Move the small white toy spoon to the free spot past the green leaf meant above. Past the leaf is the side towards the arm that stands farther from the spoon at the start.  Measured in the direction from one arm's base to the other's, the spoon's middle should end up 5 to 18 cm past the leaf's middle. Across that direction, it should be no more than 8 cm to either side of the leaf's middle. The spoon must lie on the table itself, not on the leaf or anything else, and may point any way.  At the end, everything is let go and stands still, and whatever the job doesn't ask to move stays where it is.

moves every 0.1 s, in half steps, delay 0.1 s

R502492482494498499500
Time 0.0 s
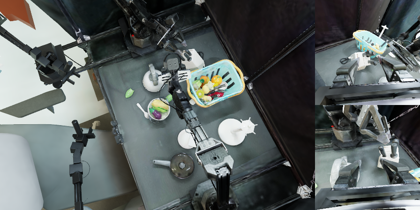C576 R518733360495549587598487513060 L533722373578528443453466419060

R504486466488496497500
R505460435482492498500
R504432413478490499500
R489426389469488499494
R471432372463486499494
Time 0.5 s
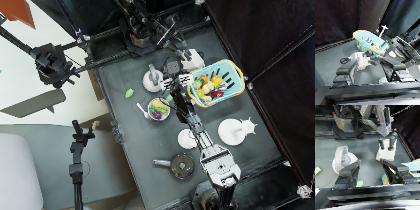C576 R521731348494562578596482521059 L533722373578528443453466419060

R429454374461484499495
R396474385459482499500
R368496407458480496500
R357500429462480495500
R356516441461480493500
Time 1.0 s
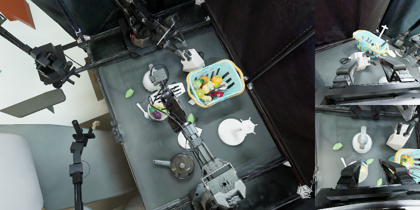C576 R505726324490584554592487537053 L533722373578528443453466419060

R359528444461480493500
R374554450461480493494
R391578458461482493494
R430586473466484494495
R464580487472486495500
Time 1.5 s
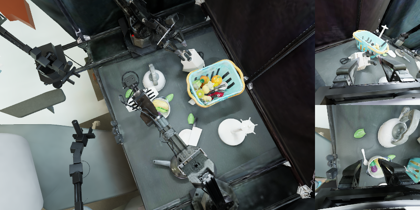C576 R479739313491597524585495553047 L533722373578528443453466419060

R486558499480490497500
R495540505488494499500
R500514508
R500498510
R498488510
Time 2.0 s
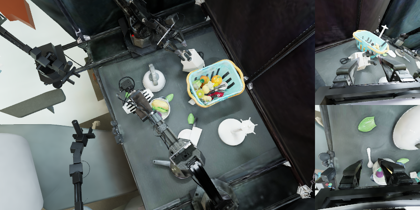C576 R476752311493599510581500558046 L533722373578528443453466419060

R496488509
R498488508
R498488508
R498488508
R499490506
R499492504
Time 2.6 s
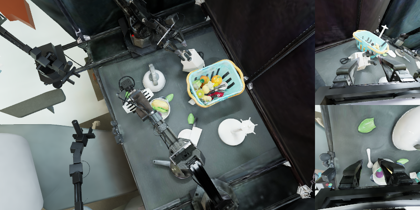C576 R476752311493599510581500558046 L533722373578528443453466419060

R500494502
R498494501
R498496500
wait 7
R500496502
hold
R498496500
R492516508500494500491
R486536517500490500491
R484562517498490500495
R489584512497492497500
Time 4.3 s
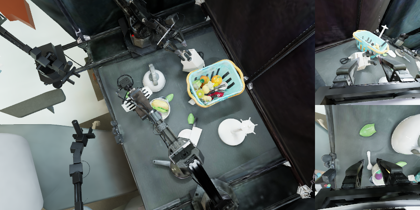C576 R474752314491599512579500561038 L533722373578528443453466419060

R494576507497496497500
R496564501
R500550502
R500546498
R503540497
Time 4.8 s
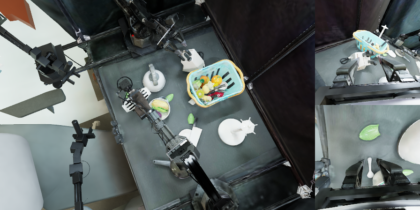C576 R472761316490599512578500563038 L533722373578528443453466419060

R503538495
R506536493495500497500
R506532493495500497500
R506530493
R506526493
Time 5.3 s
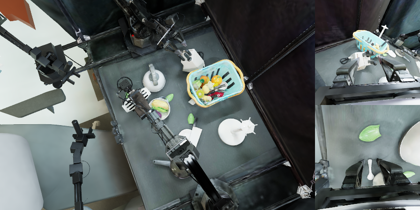C576 R472763316490599512578500563038 L533722373578528443453466419060

R504526493
R504526493
R504520493
R503520495
R503520495
R503520495
R503518495
R503518495
R503518495
R503518495
R503518495
R503520495
R503514495
R503508495
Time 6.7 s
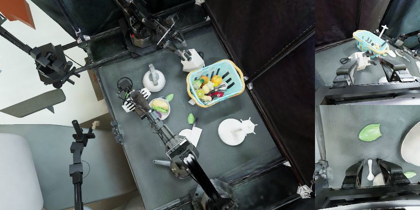C576 R472764316490599511578501563038 L533722373578528443453466419060

R503506495499498498462
R503508495499498498462
R503508495498500500476
R499504494498500500488
R499504494498500500488
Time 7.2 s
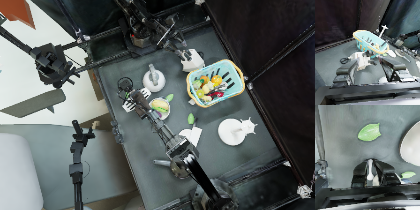C576 R473764316491599511578500563012 L533722373578528443453466419060

R501504494496500499488
R501504494
R501504496
R499504496
R499504496
R499504496
R499504498
R499502498
R500504498
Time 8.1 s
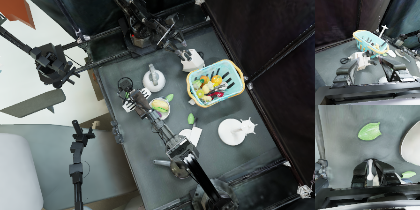C576 R473764316491599510578501563012 L533722373578528443453466419060

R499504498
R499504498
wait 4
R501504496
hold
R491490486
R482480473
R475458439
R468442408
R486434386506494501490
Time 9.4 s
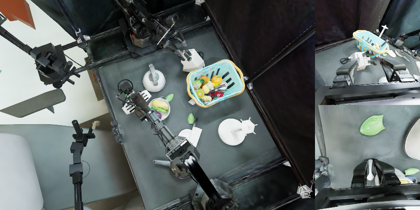C576 R473764309493599507579501562012 L533722373578528443453466419060

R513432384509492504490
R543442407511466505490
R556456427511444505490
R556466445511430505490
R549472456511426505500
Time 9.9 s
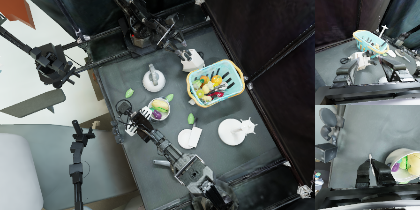C576 R478757286491599507560500580000 L533722373578528443453466419060

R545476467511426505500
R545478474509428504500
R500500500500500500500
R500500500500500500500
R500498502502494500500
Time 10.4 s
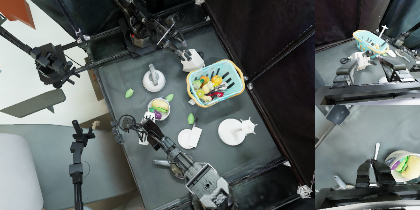C576 R485756280488599504525499597000 L533722373578528443453466419060

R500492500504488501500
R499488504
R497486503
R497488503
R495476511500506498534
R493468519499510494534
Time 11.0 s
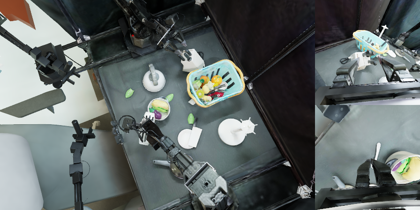C576 R486757279489599503522499598004 L533722373578528443453466419060

R487464530496516489525
R483472537495518486506
R484486533495516486500
R485490527496512489500
R490494516497506493500
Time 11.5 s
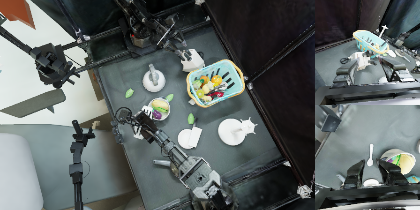C576 R484752285498600501532500595033 L533722373578528443453466419060

R492496508
R493498504
R493500503
R495498503
R493498503
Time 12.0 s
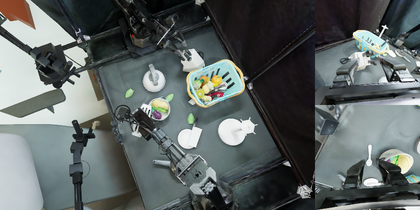C576 R483751286500600500534500594033 L533722373578528443453466419060

R496500501
R496500501
hold
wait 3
R502518499499506498491
R503536497497508495491
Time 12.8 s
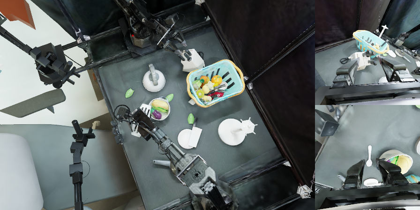C576 R483752286500600500535500594032 L533722373578528443453466419060

R501550494495508495494
R501556494495506495500
R501546496
R503536497
R503528497
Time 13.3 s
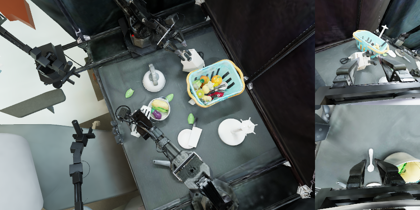C576 R482761286503600498539501592025 L533722373578528443453466419060

R505526495
R505520495
R506516493
R506512493
R506508493
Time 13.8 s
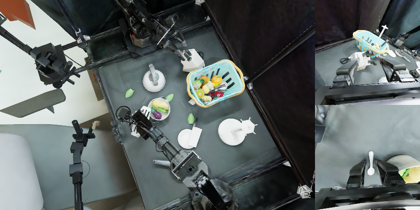C576 R482764286502600498539501592025 L533722373578528443453466419060

R507508496
R507508496
R507508496
R506508493
R506508493
R506508493
R505506495
R505506495
R505506495
R505506495
R505508495
R506508493
R507508496
R507508496499500498475
R505508495499500498475
R507508497499500498487
R509508498499500498491
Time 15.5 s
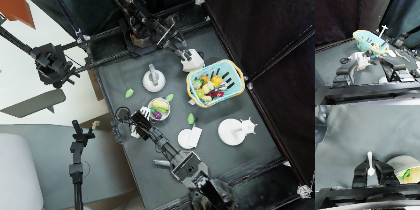C576 R482764286502600498539501592010 L533722373578528443453466419060

R509508498498500500491
R509508498498500500491
R509508498
R507506497
R509508498
R507506497
R509508498
R507506497
R509508498
R509508498
R507506497
R507506497
R507506497
R509508498
R507506497
R507506497
R507508497
R509508498
R507506497
R509490490499502498505
R511474480
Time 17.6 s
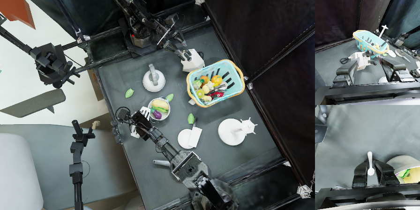C576 R482764286502600498539501592010 L533722373578528443453466419060

R534464459499488498500
R549456440500476500500
R559460452503458503500
R564474472503446503500
R567484495501440502500
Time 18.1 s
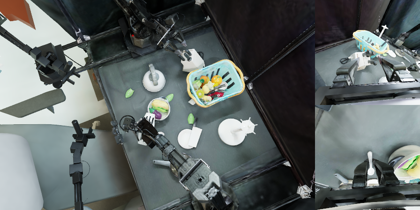C576 R491760276504600497522502598010 L533722373578528443453466419060

R568488508501440502500
R573490519501442502500
R573492519501442502500
R580500525502450500500
R585508531502458500500
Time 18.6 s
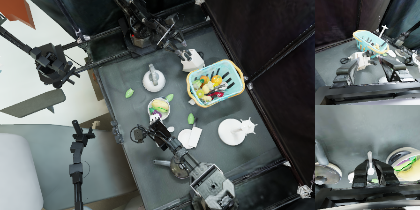C576 R504759277504600499473502596010 L533722373578528443453466419060

R571514529502476500500
R550518522502492500500
R525514514
R516516510
R514514503
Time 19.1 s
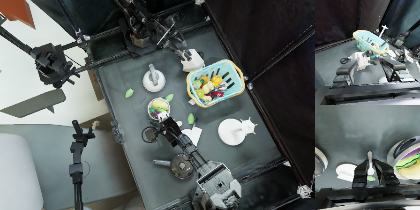C576 R514762282503600501459500591010 L533722373578528443453466419060

R512510501
R512506501
R511506498
R511506498
R511506498
R509504498
R506504499
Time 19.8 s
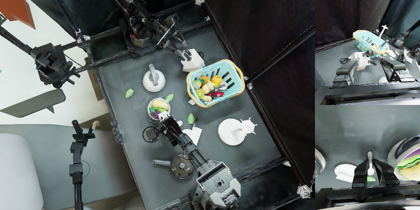C576 R515763282503600501459501591010 L533722373578528443453466419060

hold
hold
hold
hold
R500500500500500500515
R500500500500500502515
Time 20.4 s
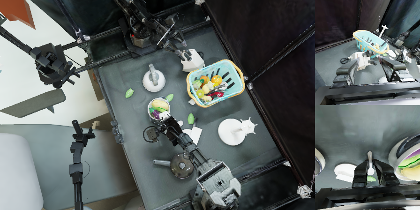C576 R516764282504600500459501591011 L533722373578528443453466419060

R500500500500500500511
hold
hold
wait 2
R498484500
R500470500
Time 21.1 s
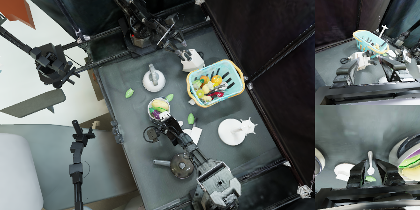C576 R516764282504600500459502591024 L533722373578528443453466419060

R497436497
R492404500
R488398497
R487404493
R486424490
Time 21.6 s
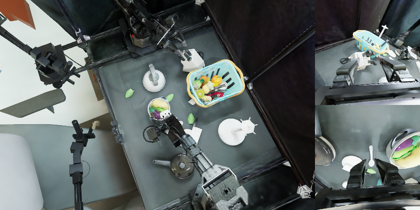C576 R517751281505600499460503591024 L533722373578528443453466419060

R485438494
R488460497
R488474499
R489482502
R489484504
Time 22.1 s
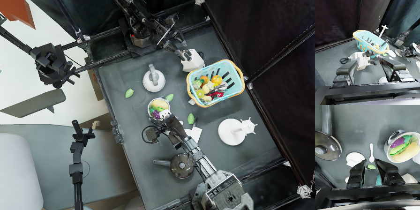C576 R516744280505600499460503591024 L533722373578528443453466419060

R489484504
R487484503
R491488502
R496494501
R498498500
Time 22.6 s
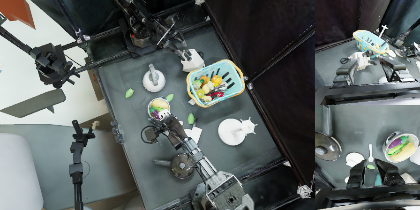C576 R515742280504600500459502591024 L533722373578528443453466419060

hold
hold
hold
hold
hold
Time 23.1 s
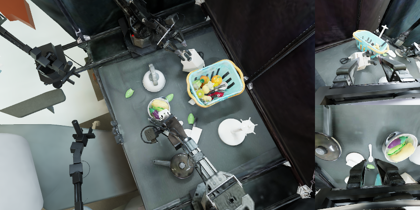C576 R515742280504600500459501591024 L533722373578528443453466419060

hold
hold
hold
hold
hold
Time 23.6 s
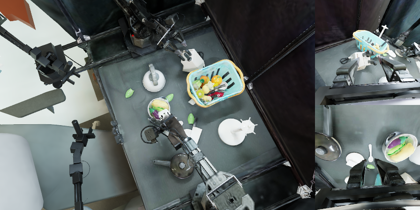C576 R515742280504600500459501591024 L533722373578528443453466419060

hold
hold
hold
hold
hold
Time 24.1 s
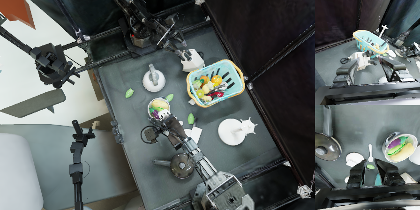C576 R515742280504600500459501591024 L533722373578528443453466419060

done
